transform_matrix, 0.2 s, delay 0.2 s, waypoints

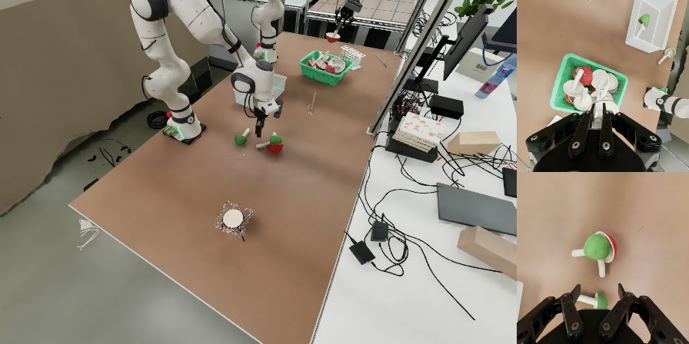R 448 -432 129, -6 -1 -100, 29 -96 -1, 80. L 538 485 332, -28 -8 -96, -95 -14 29, 19. Camera 851 -1144 874, -31 51 -80, 87 48 -2
right matrix: 0.956 0.286 -0.063 0.448 0.286 -0.958 -0.009 -0.432 -0.063 -0.010 -0.998 0.129; gripper: 0.080
left matrix: 0.160 -0.947 -0.279 0.538 -0.986 -0.143 -0.080 0.485 0.036 0.288 -0.957 0.332; gripper: 0.019

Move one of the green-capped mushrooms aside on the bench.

right matrix: 0.952 0.302 -0.057 0.447 0.301 -0.953 -0.015 -0.435 -0.059 -0.003 -0.998 0.129
left matrix: 0.094 -0.941 -0.324 0.548 -0.995 -0.083 -0.048 0.508 0.018 0.327 -0.945 0.331; gripper: 0.000
